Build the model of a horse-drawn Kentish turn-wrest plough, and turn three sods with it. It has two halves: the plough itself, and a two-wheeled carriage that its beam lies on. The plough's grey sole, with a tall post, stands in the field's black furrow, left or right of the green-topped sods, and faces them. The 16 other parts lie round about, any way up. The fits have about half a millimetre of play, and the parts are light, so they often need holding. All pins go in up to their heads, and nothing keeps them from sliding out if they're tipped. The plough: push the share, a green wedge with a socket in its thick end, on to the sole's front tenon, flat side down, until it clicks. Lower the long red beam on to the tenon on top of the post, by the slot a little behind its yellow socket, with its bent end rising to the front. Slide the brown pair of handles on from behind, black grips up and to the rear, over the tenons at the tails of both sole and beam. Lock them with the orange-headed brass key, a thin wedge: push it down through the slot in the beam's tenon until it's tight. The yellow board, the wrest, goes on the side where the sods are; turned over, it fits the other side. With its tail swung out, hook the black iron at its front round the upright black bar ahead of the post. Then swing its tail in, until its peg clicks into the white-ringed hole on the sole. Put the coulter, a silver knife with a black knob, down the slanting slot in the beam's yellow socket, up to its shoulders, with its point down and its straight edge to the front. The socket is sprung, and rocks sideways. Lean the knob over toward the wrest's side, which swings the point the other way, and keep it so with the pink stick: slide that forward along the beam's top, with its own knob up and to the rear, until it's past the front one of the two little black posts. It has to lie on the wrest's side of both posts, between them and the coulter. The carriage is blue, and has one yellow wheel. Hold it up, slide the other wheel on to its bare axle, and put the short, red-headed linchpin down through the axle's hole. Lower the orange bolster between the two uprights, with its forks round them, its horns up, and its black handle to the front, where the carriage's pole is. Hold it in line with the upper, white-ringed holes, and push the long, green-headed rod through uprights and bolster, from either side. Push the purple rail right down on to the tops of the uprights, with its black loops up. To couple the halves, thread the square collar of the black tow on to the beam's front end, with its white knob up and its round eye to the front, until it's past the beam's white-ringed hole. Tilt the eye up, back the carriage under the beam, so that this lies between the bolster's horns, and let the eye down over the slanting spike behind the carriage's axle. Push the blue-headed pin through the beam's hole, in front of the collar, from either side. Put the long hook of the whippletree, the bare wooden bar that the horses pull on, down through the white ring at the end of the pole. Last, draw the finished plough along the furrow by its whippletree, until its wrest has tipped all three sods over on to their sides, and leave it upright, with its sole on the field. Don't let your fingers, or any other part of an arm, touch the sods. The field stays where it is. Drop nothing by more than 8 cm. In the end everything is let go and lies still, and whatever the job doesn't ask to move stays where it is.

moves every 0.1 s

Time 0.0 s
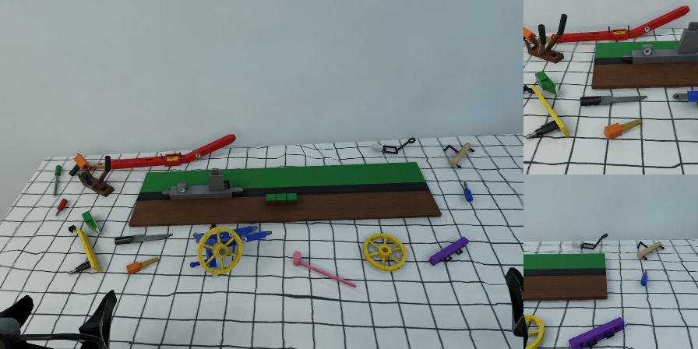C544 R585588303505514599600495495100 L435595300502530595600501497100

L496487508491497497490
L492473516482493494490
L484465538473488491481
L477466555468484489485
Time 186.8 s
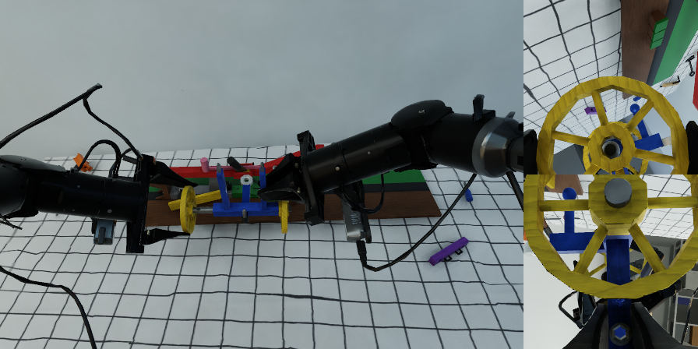C544 R497586334413548508500515401012 L468597337576558529502453588075

L509501498
L509501498
R499500498 L509501498
R499500498 L509501498
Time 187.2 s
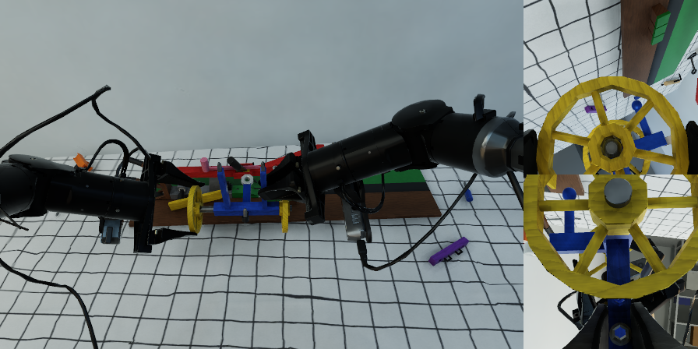C544 R497586334413548508500516401012 L471597337576558529502453588075

R499500498 L508501498
R499500498 L508501498
L508501498
L508501497
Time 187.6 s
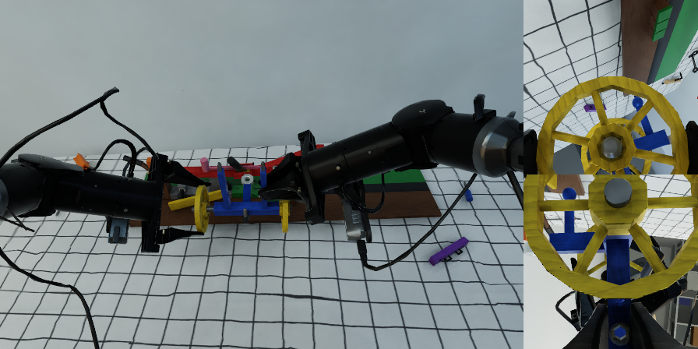C544 R497586334413548508500516401012 L474598337576558529502453588075

L508501497
L509501497
L508501497
L505501497
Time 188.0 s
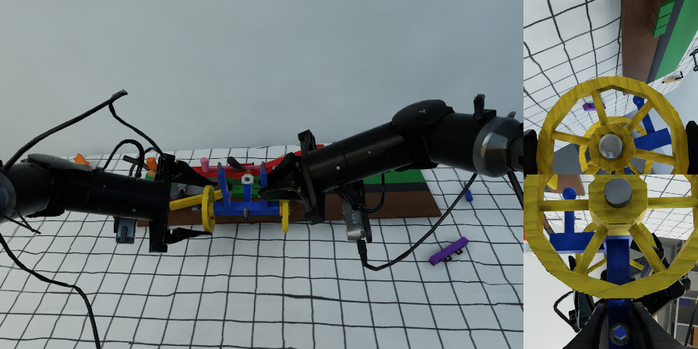C544 R497586334413548508500516401012 L476598337576558529502453588075

L502501497
L501501497
L501500497
L501500497
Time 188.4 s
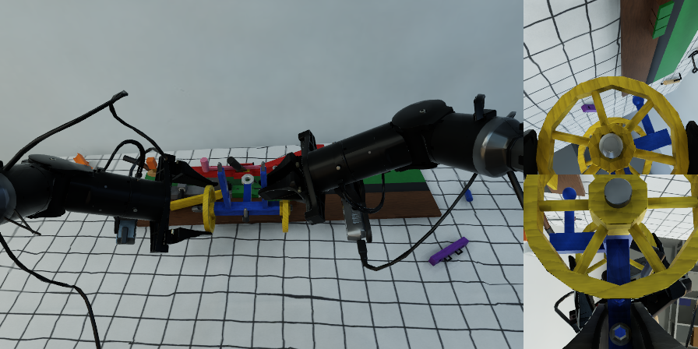C544 R497586334413548508500516401012 L477598337576558530501454589075

L501500497
L501500498
hold
hold
hold
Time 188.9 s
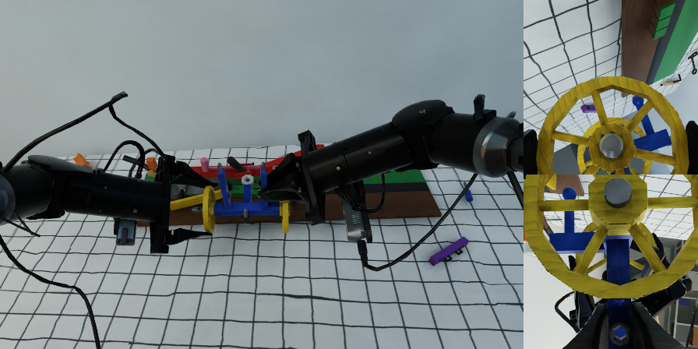C544 R497586334413548508500516401012 L476598337575558530501454589075

L501500499500501500514
L501500499500501500512
L500500499500501500507
R501502502
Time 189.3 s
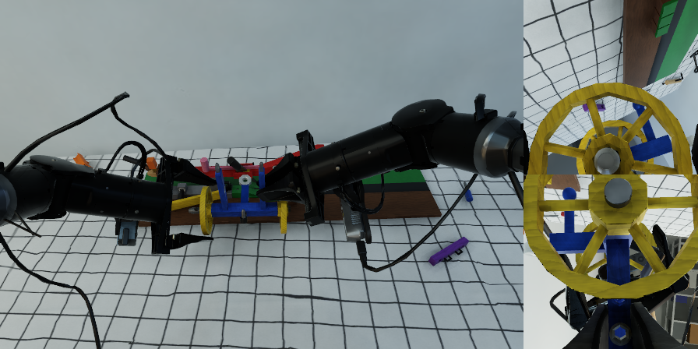C544 R497585333412548507501516401012 L477598336576558529501454589086

R501503503
R501503503
R501502503
R501502503
R501502503
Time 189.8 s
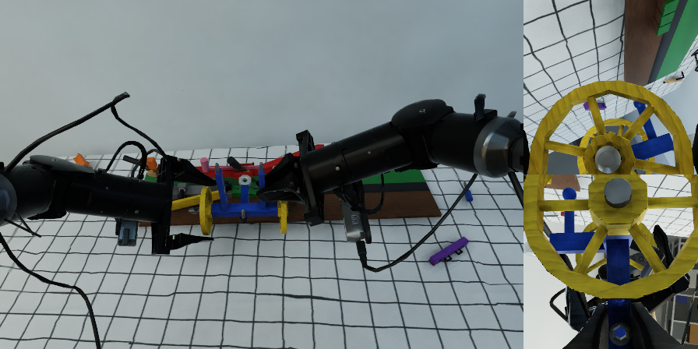C544 R497585333412548507501516401012 L477598336576558529502454589086

R501502502
R501502502
R501502502
R501502502
R501502502
R501502501
hold
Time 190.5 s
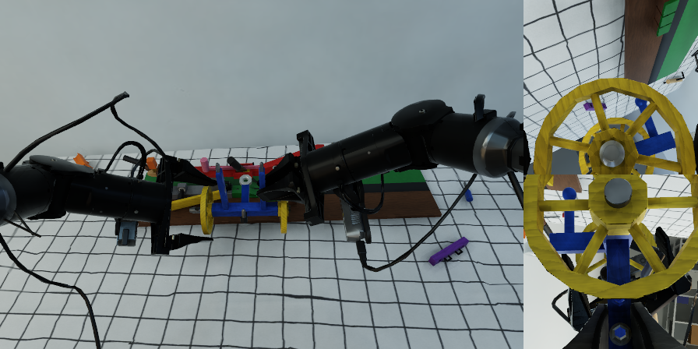C544 R497585334412548507500516401012 L477598336576558529502454589086

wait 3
R515509501499501499490 L491493498
R530518501498501498490 L481487495
R549530498496501497490 L478481491505502505500
R560535492494500498490 L480478489510505509500
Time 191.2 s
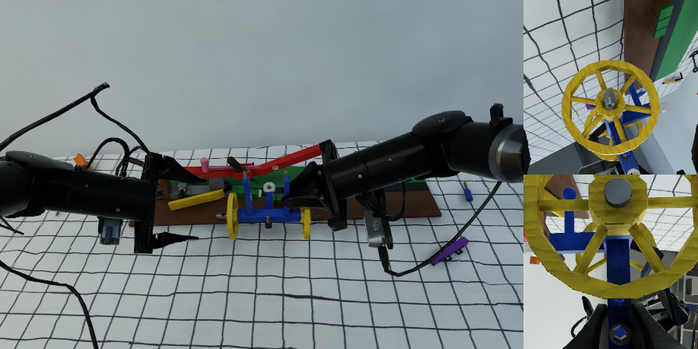C544 R508593335414551509497512401012 L471594335575560529504453588086

R562534488494499498490 L486477488518510517500
R559531487495498499490 L490477488524513523500
R544529488496497500490 L490477488528515527500
R531530488496497501490 L490478490530516529500
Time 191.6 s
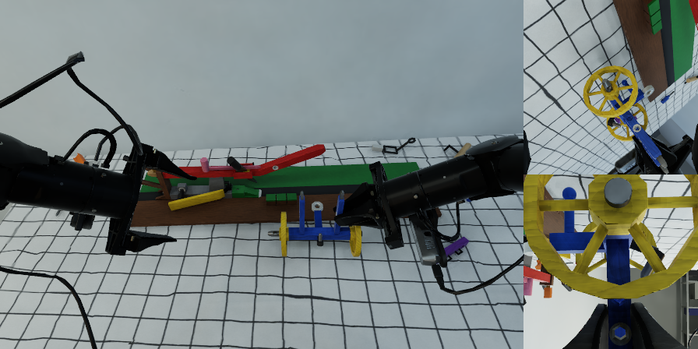C544 R527604334416553508495507400012 L468587329565569534529437572086

R515529489496496503490 L490477492532516530500
R505526490496496504490 L490476493532516530500
R499515492497497504490 L489475494533516530500
R497505493498498503490 L489476493532516529500
